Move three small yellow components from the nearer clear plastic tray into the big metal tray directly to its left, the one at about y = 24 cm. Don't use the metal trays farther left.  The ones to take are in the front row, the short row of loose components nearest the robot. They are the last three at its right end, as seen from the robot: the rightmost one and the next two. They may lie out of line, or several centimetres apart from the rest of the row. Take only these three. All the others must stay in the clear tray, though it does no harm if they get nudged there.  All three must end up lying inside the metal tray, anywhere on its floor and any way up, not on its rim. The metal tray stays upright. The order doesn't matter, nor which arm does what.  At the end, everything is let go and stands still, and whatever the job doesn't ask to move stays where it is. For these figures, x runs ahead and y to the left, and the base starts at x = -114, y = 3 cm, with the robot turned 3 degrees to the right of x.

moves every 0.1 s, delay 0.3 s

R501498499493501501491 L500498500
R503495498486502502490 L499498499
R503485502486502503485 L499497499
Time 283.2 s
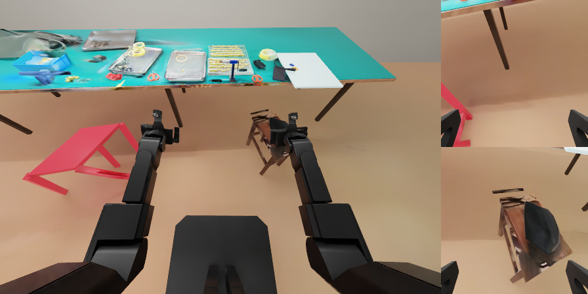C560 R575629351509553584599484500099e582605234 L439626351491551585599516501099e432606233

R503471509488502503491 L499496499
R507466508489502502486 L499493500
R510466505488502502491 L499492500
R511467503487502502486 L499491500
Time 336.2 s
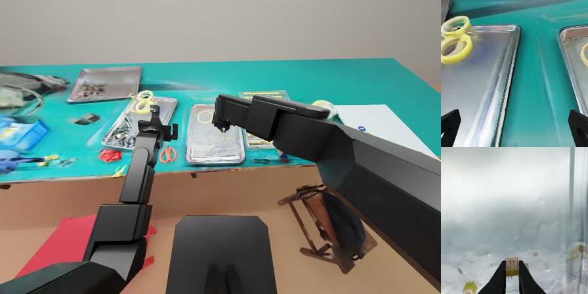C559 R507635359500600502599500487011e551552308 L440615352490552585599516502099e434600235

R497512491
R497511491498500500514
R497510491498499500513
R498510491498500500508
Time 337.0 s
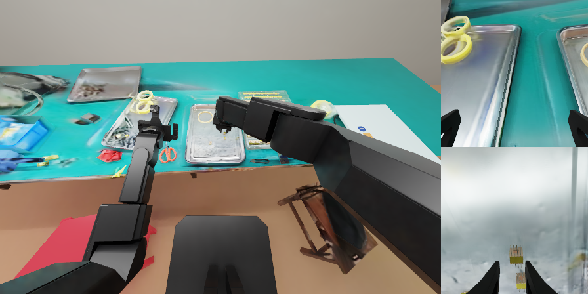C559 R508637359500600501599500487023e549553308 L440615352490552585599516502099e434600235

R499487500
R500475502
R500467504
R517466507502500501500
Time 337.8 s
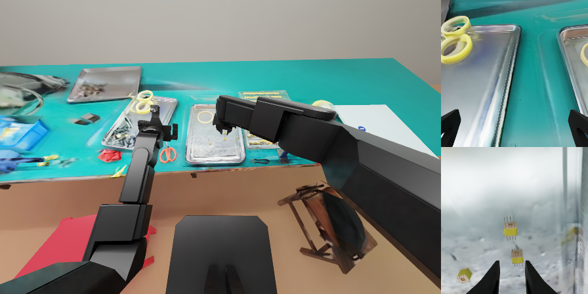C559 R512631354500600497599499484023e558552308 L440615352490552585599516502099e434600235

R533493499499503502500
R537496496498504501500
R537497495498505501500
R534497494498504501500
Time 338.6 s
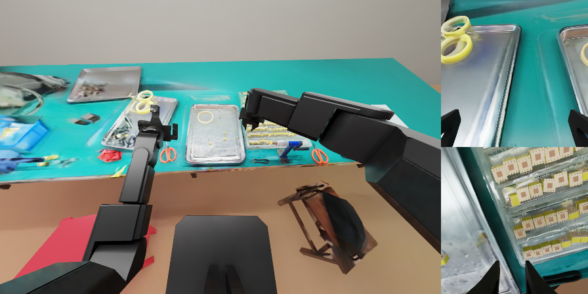C559 R540626354502600495597497474023e583549306 L440615352490552585599516502099e434600235

R536500492497504501500
R535499493497504501500
R536499493498505501500
R537499493498505501500
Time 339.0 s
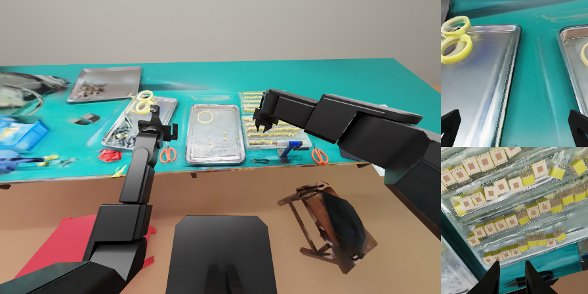C559 R554626352502600492595495469023e593548303 L440615352490552585599516502099e434600235

R536500492497504501500
R536502493497504500500
R534504494498504500500
R531505494498504501500
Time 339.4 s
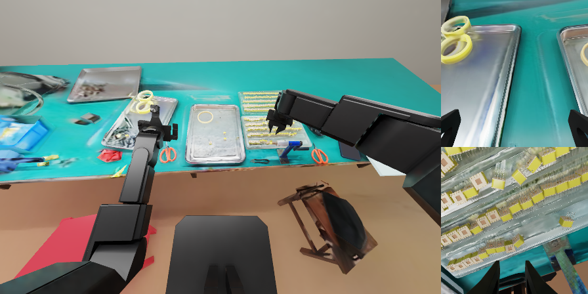C559 R568626351502599489593495464023e602547299 L440615352490552585599516502099e434600235

R526505495498504500500
R518509497499503500500
R509512498
R506514496
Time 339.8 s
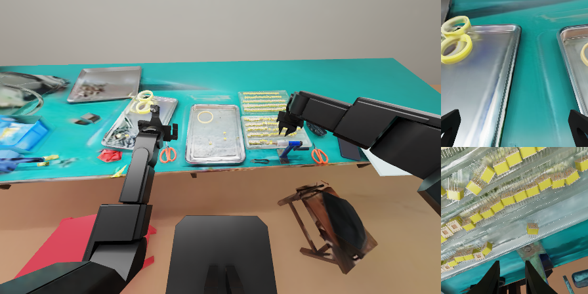C559 R578627349501599487592494461023e607546296 L440615352490552585599516502099e434600235

R506512496
R505507498
R502506499
R500508499
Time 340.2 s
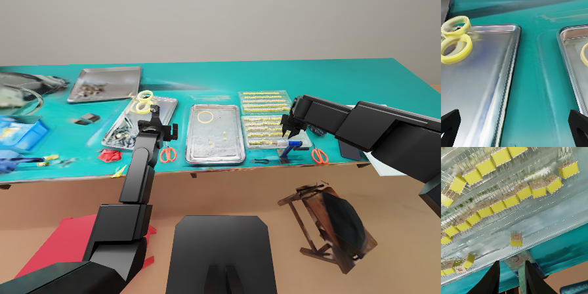C559 R582631348501599487592493461023e608547295 L440615352490552585599516502099e434600235

R498509499
R497509498
R498505499
R499503499
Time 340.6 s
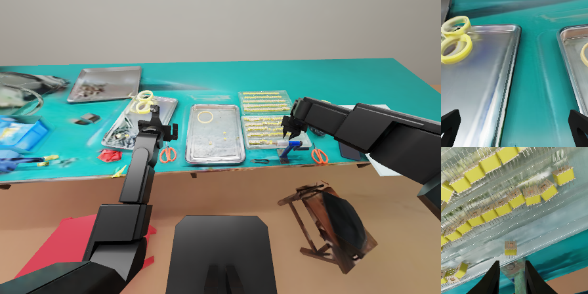C559 R583634348502599487592493460023e607548295 L440615352490552585599516502099e434600235

hold
R498501499
R498501499
R498501499
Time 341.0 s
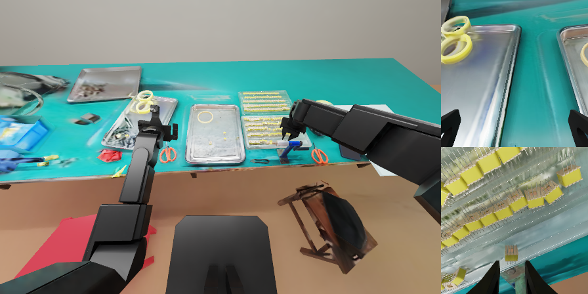C559 R583635348502599487591493460023e606549295 L440615352490552585599516502099e434600235

hold
hold
hold
hold
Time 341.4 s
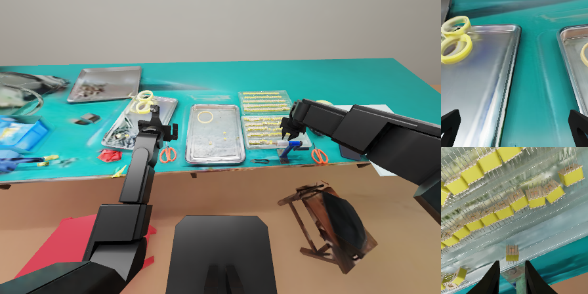C559 R582635348501599486591494460023e606550295 L440615352490552585599516502099e434600235

R500501499
R500503498
R500505498
R500506499
R500506500
R500506500
R500506500
R501506499
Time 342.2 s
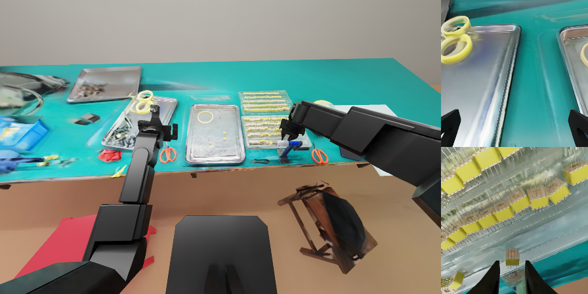C559 R582637348500599486591494460023e606550295 L440615352490552585599516502099e434600235

R501504500
R501502500
R501501501500501500495
R500500500500500500495
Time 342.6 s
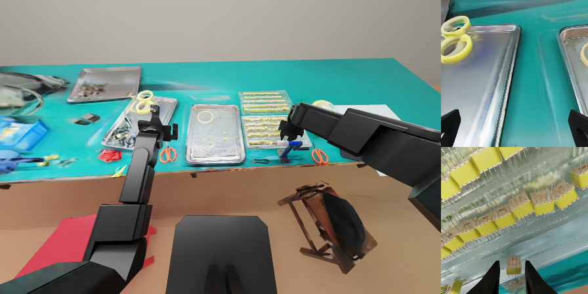C559 R582640348500599486591494460023e605552295 L440615352490552585599516502099e434600235

R500500500500500500492
R500500500500500500492
R500500500500500500493
R500500500500500500495
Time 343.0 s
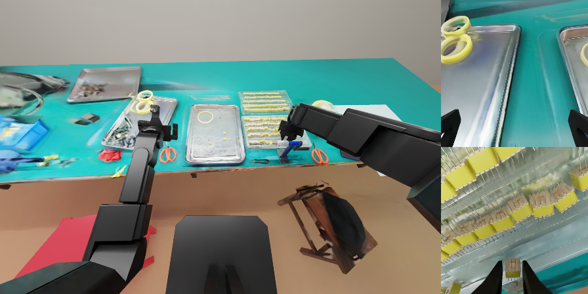C559 R582640348500599486591494459016e604552295 L440615352490552585599516502099e434600235

R500500500500500500495
R500500500500500500495
R501498502500500500506
R501496504
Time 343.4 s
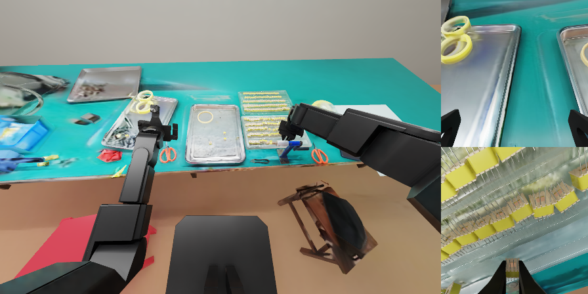C559 R582640348500599486591494459011e604552295 L440615352490552585599516502099e434600235

R502492506
R503488508
R503482507
R503476507
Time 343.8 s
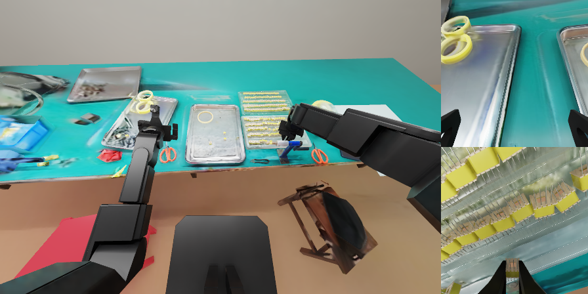C559 R582640348500599486591494460011e604552295 L440615352490552585599516502099e434600235

R499467506503499499500
R500462504503498499500
R500472504503498500500
R501484507503498499500
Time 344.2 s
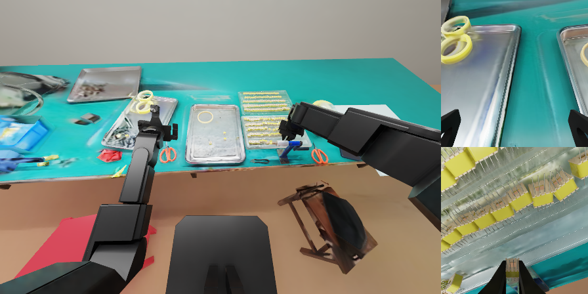C559 R582636346499599483590493458011e606550295 L440615352490552585599516502099e434600235

R501491506
R502491506
R502491507
R502491507
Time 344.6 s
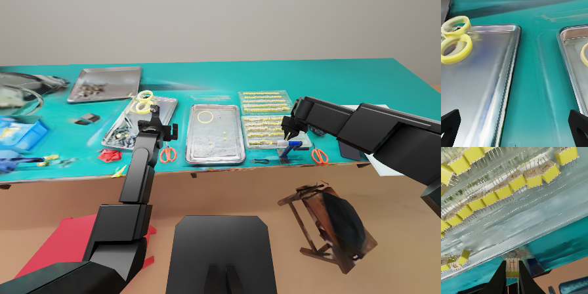C559 R581631346499599484591494459011e609547294 L440615352490552585599516502099e434600235

R502492506
R502495503
R502498501
R502500500
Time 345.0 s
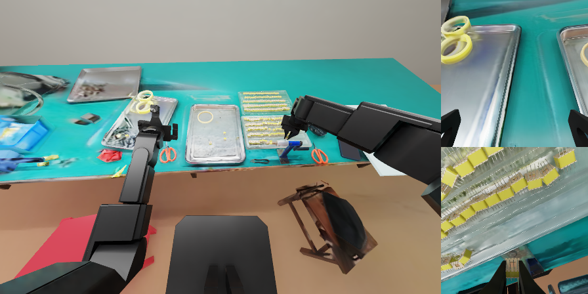C559 R581629347500599486591494459011e609547294 L440615352490552585599516502099e434600235

hold
hold
R490498499501498500500
R480497498502496501500
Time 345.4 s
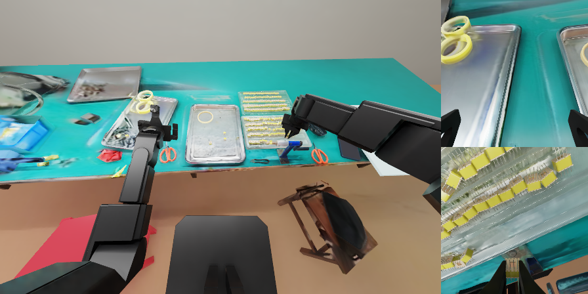C559 R582629347500599486591494459011e609546295 L440615352490552585599516502099e434600235

R465496496503494502500
R459496495502494501500
R457498494501494502500
R454500494501493502500
R456500494501494501500
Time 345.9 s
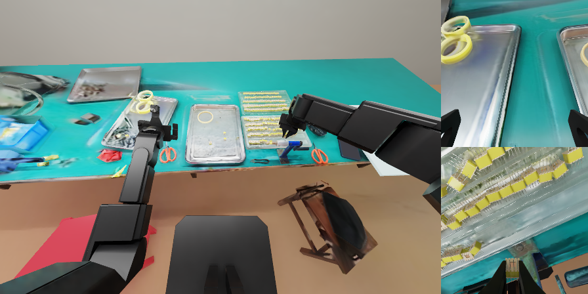C559 R576627346502599489592494462011e608547295 L440615352490552585599516502099e434600235

R455501492501495501500
R466501494501496502500
R466501494501495502500
R465503493500496501500
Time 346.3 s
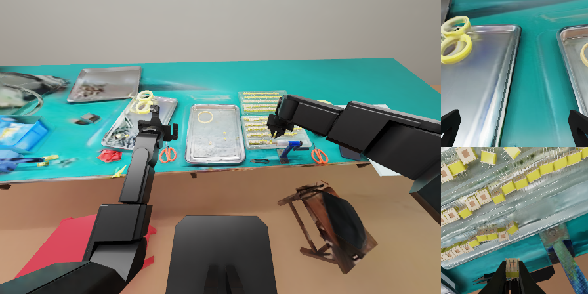C559 R561626345502600491594495467011e602548298 L440615352490552585599516502099e434600235

R457504491500495501500
R464504491500495502500
R467504491500496502500
R466505491500497501500
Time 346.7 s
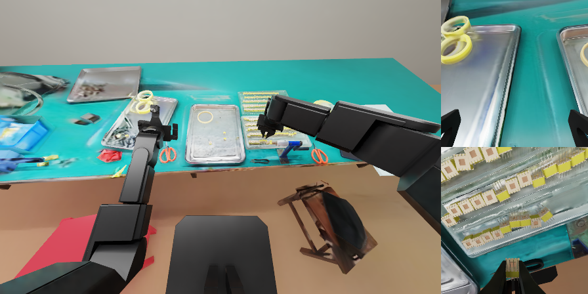C559 R549626344502600493596496471011e597550300 L440615352490552585599516502099e434600235

R459504491501496501500
R464504491500496501500
R468505490499496501500
R467506490500496501500
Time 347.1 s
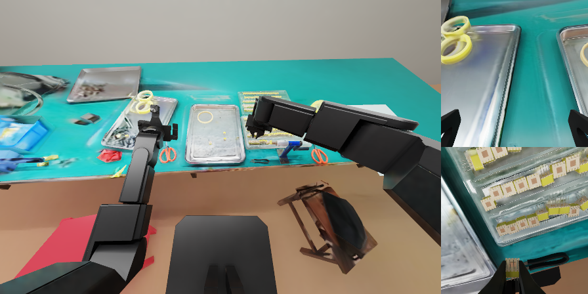C559 R538625343501600496597498474011e590552303 L440615352490552585599516502099e434600235

R461505490500496501500
R467505490499497501500
R469509490499497500500e475514498
R470513492500498500500e473516497
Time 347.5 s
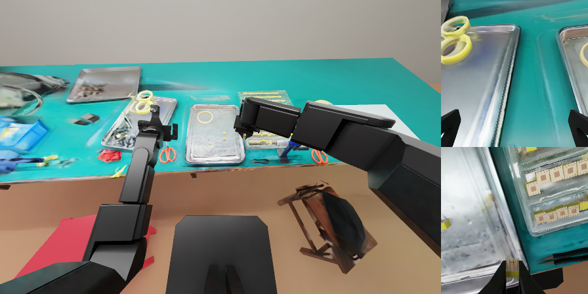C559 R526624342500600498598499479011e581553305 L440615352490552585599516502099e434600235

R463519485498498501500
R470515484497498501500
R482521489498498501500
R490532492499498500500
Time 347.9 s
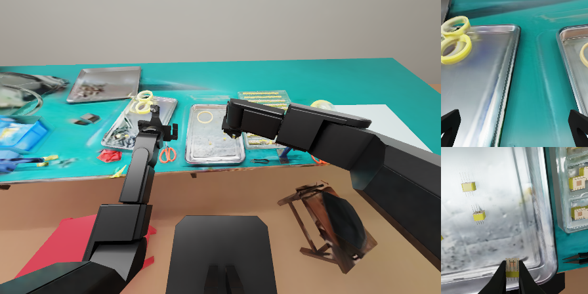C559 R516625341501600501599499484011e573555305 L440615352490552585599516502099e434600235

R496537489497500499500
R496532486496501500500
R495521491497501501500
R498517493497501501500
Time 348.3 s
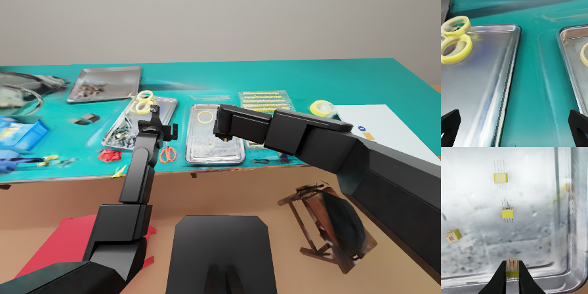C559 R509632340501600502599499488011e566559304 L440615352490552585599516502099e434600235

R498516492
R496515490497501500500
R495513490497501500500
R495511491
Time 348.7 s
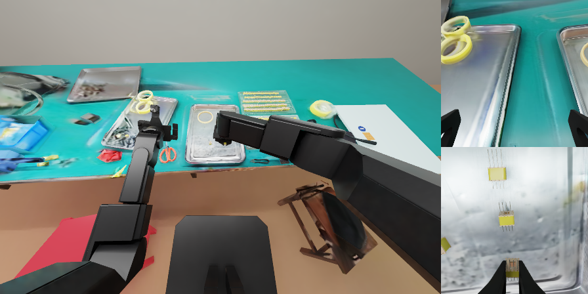C559 R509636340501600502599500488011e565562303 L440615352490552585599516502099e434600235

R496510491498501501514
R497510491498501501510
R497510490497501501506
R497509490
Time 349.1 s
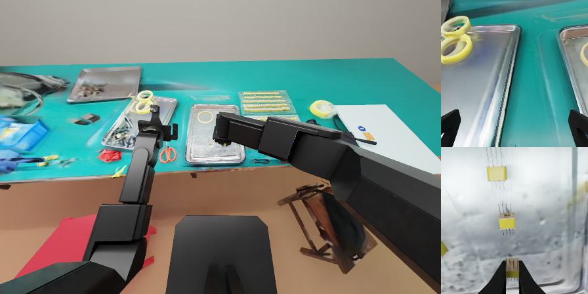C559 R509637340501600502599499488014e564563302 L440615352490552585599516502099e434600235

R497509491
R497507492
R497496496
R499487499
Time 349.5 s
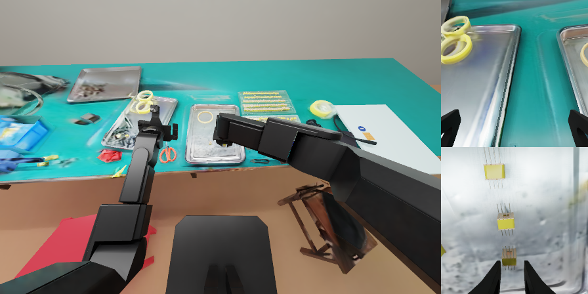C559 R509639339501600501599499487021e564564302 L440615352490552585599516502099e434600235

R499474502501499501505
R497465502501498501505
R500447506503498500518
R502435506504498500515e515466518
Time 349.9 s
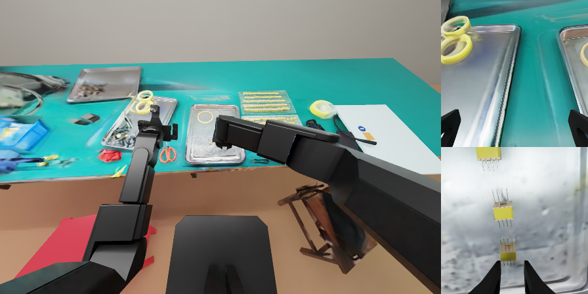C559 R507638335500600497599499486022e564563302 L440615352490552585599516502099e434600235

R499439503504497501523e514467516
R497451500504497501516
R499472498502497500509
R501487501
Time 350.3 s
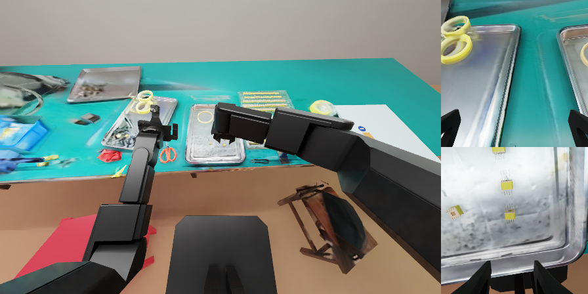C559 R508618335500600499599499485046e567556306 L440615352490552585599516502099e434600235

R504496502
R505497502
R504496502
R504496502
